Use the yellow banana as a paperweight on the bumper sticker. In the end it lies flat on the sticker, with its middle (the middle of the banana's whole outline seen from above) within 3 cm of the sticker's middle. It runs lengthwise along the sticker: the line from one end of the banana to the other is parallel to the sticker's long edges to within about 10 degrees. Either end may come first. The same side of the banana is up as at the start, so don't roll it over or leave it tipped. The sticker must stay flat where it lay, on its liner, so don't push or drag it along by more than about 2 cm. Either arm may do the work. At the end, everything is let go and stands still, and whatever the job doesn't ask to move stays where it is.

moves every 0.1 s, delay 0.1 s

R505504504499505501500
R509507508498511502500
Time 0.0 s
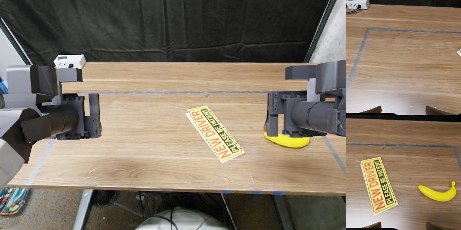C547 R567604336498567574600500502074 L440602335498566575600500503074

R517514515495521505500
R525522520493530506500
R532528522491538507500
R535529522491542508500
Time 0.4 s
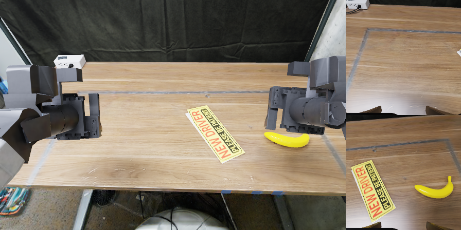C547 R570607341507570571599504485074 L440602335498566575600500503074

R537528522491544508500
R536528520492545508500
R535529520493545508500
R534529519493545507500
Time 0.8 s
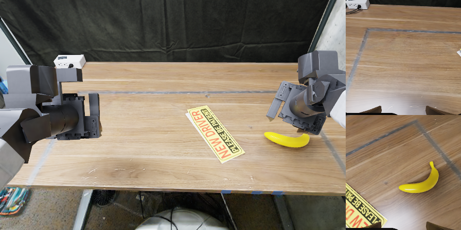C547 R580616349530580553581508442074 L440602335498566575600500503074

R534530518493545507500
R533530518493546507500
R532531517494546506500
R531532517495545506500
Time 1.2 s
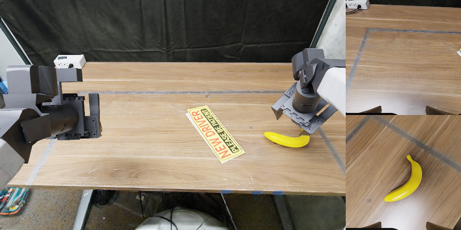C547 R588623354540587530554505416074 L440602335498566575600500503074

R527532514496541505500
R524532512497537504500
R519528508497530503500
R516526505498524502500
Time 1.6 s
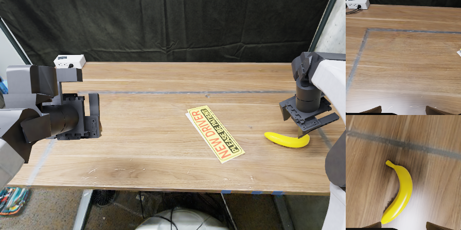C547 R595631358542590508518501402074 L440602335498566575600500503074

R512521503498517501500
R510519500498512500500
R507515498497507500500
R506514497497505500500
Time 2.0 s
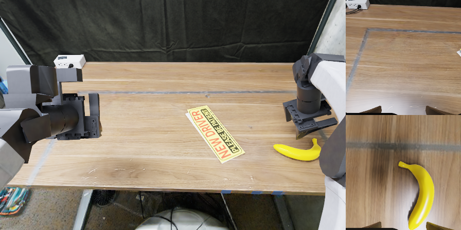C547 R598634360541591502502501400074 L440602335498566575600500503074

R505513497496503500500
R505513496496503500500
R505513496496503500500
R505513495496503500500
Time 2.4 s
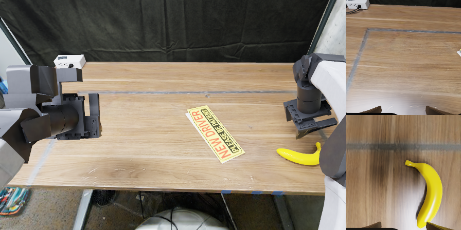C547 R598634360541591502500502400074 L440602335498566575600500503074

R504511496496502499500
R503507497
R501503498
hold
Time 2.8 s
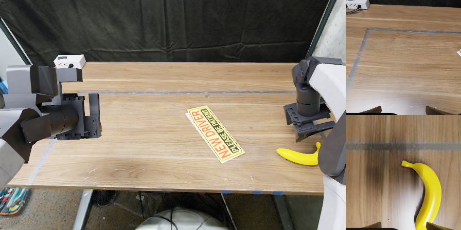C547 R599637359541591498498498400074 L440602335498566575600500503074

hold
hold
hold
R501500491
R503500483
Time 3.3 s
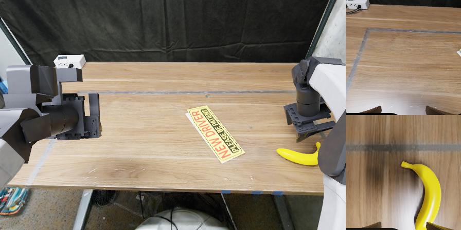C547 R600638359542591498498498400074 L440602335498566575600500503074

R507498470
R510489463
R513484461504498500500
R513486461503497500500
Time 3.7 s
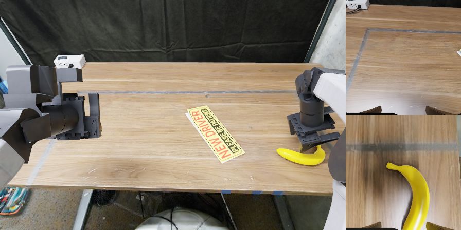C547 R602641350542591495496496400074 L440602335498566575600500503074

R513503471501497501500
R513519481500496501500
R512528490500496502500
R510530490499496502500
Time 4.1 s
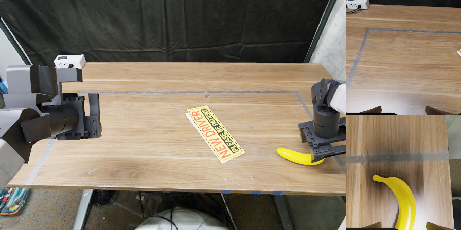C547 R608644343543590498496500400074 L440602335498566575600500503074

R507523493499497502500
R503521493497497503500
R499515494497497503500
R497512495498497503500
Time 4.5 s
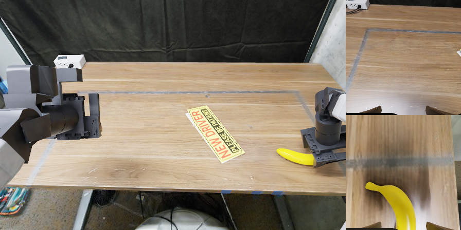C547 R612650343544590499496500400074 L440602335498566575600500503074

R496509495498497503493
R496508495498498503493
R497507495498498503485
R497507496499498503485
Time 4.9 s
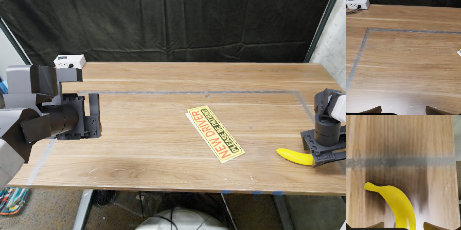C547 R612651342544590499497500400061 L440602335498566575600500503074

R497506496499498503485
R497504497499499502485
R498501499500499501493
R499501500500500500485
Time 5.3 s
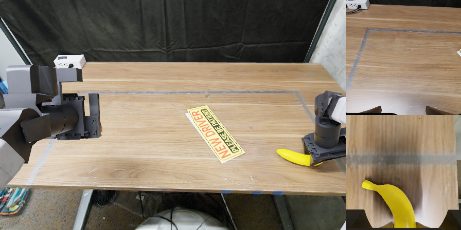C547 R611652341542591498499499400036 L440602335498566575600500503074

R499501500500500500493
R499501500500500500485
R499501500500500500485
R499500500500500500493
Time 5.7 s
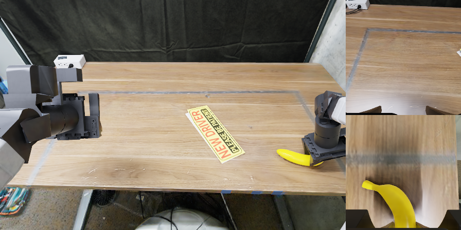C547 R611652341541591499499499400032 L440602335498566575600500503074

R499500499500500500493
R499500499500500500493
R499501499
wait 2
R499489500
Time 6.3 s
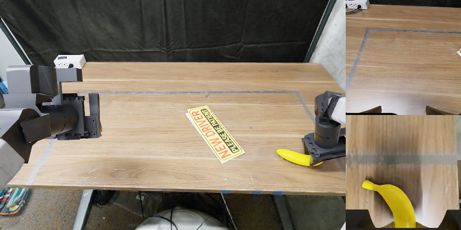C547 R611652341542591499499499400032 L440602335498566575600500503074

R498478500
R491465506500494500490
R486453516503488499490
R480450531508477498490
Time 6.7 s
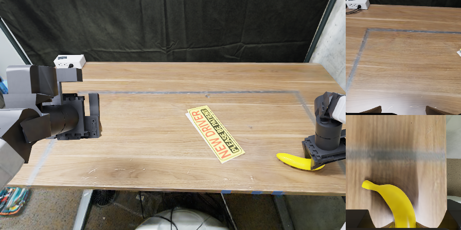C547 R609650337539592492500491400032 L440602335498566575600500503074

R472451537510467498490
R465456536509461498490
R464459536508459498490
R461463536507458499490
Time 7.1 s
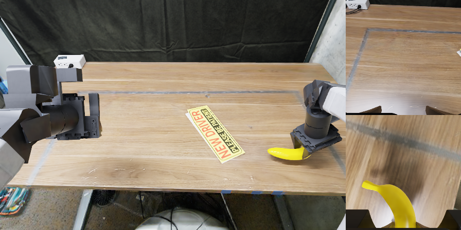C547 R599644344537593506531494405032 L440602335498566575600500503074

R459465536507457499490
R457467538508457499490
R454470538508457499490
R451473539507457500490
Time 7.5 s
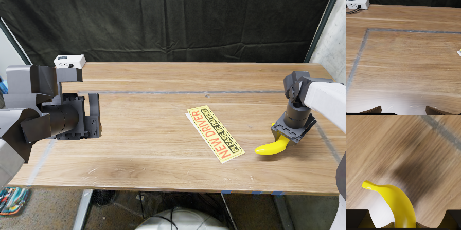C547 R586641352529593522567496426032 L440602335498566575600500503074

R449478539506457500490
R446485540505457500490
R444492539504457500490
R440495541504457500490
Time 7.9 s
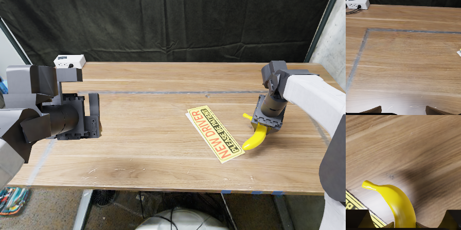C547 R567639362513593535594500466032 L440602335498566575600500503074

R438496542504457500490
R441498539505462500490
R446500534504466500490
R461501526504475500490
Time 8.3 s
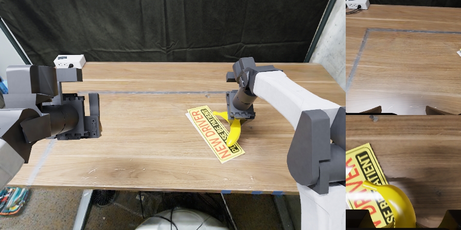C547 R551642372499593538600501502032 L440602335498566575600500503074

R472501522504482500490
R484497516504490500490
R490494513505494500490
R492490511505497500490
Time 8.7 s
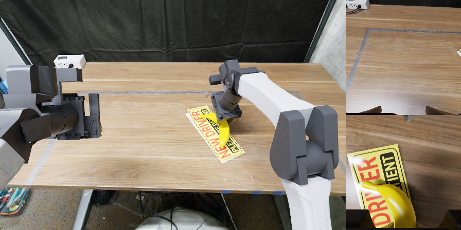C547 R543647376492593536598501519032 L440602335498566575600500503074

R493489510505497500490
R493489509504498500490
R493489509504498500490
R493489509504498501490
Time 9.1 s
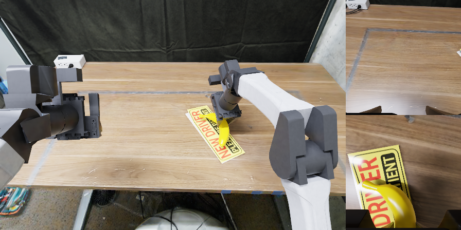C547 R543647376492593536598501520032 L440602335498566575600500503074

R493489509504498501490
R494490507504499500490
R496493505
R499496503
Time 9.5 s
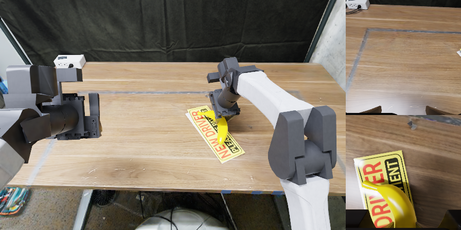C547 R542645378491592539598501521032 L440602335498566575600500503074

R501497503
R502499501
R502500500
hold
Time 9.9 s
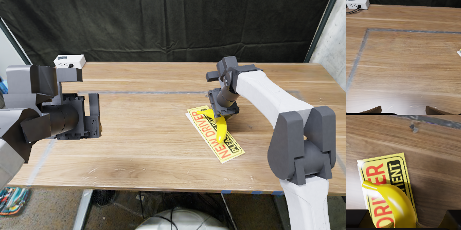C547 R541644379491591540598501521032 L440602335498566575600500503074

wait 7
R501508500
R500515500
R501520497
R502522492496500500490
R501517493496500500490
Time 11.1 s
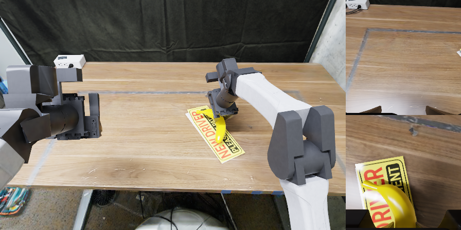C547 R541647380490590542598500521032 L440602335498566575600500503074

R501513494497500500490
R500510494497500500490
R500510494497500500490
R501509494497500500490
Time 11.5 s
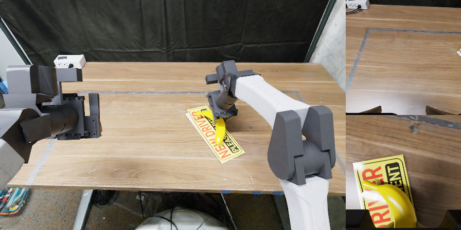C547 R541648380490590542598500521032 L440602335498566575600500503074

R501509494497500500490
R500508495497500500540
R499505497498499500540
R499504498499499500533
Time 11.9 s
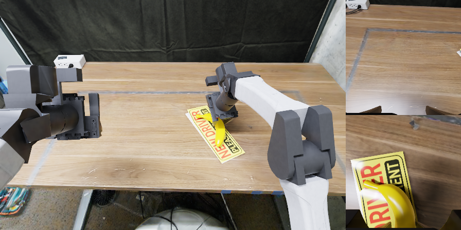C547 R541649379491591541598501521052 L440602335498566575600500503074

R500504498499500500512
R500504498
hold
hold
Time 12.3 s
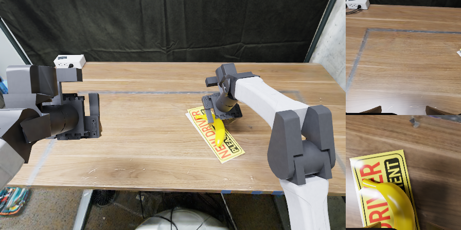C547 R541650379491591540598501521075 L440602335498566575600500503074

R500493501501500501500
R500486502503500501500
R500472500505500501500
R500458498507500501500
R501443492508500502500
R503429488509500502500
R503431489509500502500
R502441491508500502500
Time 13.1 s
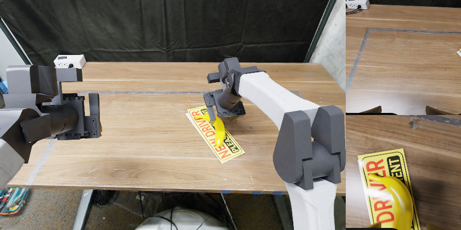C547 R542641375491591541598501521075 L440602335498566575600500503074

R501460495506500501500
R500472499505500501500
R500475501505500501500
R500475502506500501500
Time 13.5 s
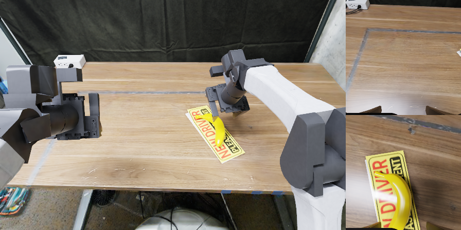C547 R542635373490590542598500521075 L440602335498566575600500503074

R499474502506500501500
R499475502506500501500
R500476502506500501500
R500480502505500501500
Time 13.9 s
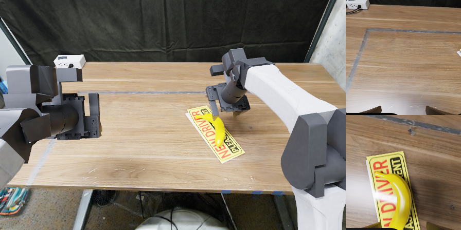C547 R542633373490589544598500521075 L440602335498566575600500503074

R500487502
R499496502
R499501502
R500501502
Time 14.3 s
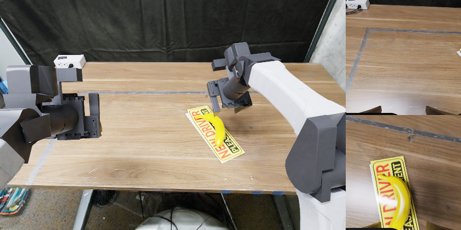C547 R542628373489588547598500521075 L440602335498566575600500503074

hold
R500502501
R500503500
R500503500
R500503500
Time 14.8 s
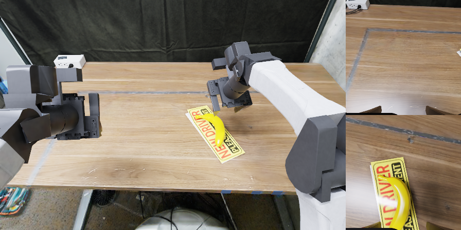C547 R542628374489587547598500521075 L440602335498566575600500503074

R500503500
R500503500
R500503500
R500503500
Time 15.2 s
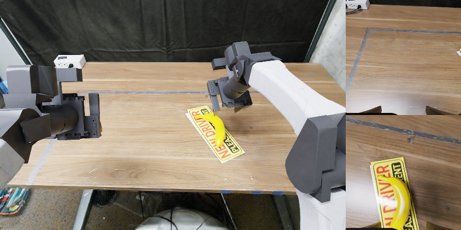C547 R542628374489587547598500521075 L440602335498566575600500503074

R500503500
R500503500
R500503500
R500503500
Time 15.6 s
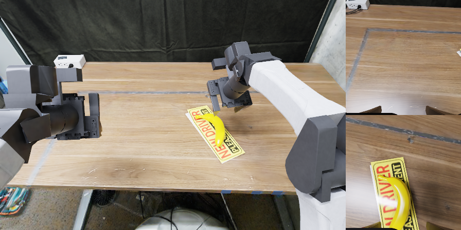C547 R542628374489587547598500521075 L440602335498566575600500503074

R500503500
R500503500
R500503500
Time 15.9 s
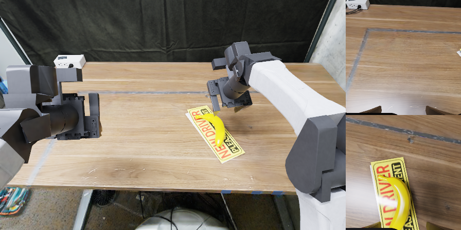C547 R542628374489587547598500521075 L440602335498566575600500503074

R500503500
R500502500
done
